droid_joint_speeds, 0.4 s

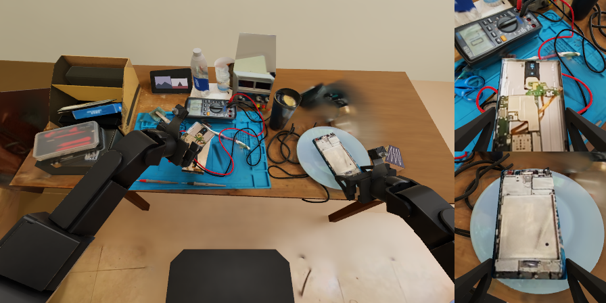R joints 16 38 4 -98 -31 10 32, 454 -337 64, 68 19 -71, 32 -95 5, 83. L joints 9 -27 -27 98 30 -10 -49, 534 133 106, 55 -44 -71, -61 -79 2, 78. Torso joints 0. Base. Camera 219 28 600, 50 -1 -87, 0 -100 1

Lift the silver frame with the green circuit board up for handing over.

[-0.30, 0.09, 0.01, 0.51, -0.03, 0.19, -0.18, 0.30, 0.42, -0.09, -0.33, -0.32, 0.26, -0.88, 0.12, 0.34, 0.000, 0.000, 0.000, 0.000]
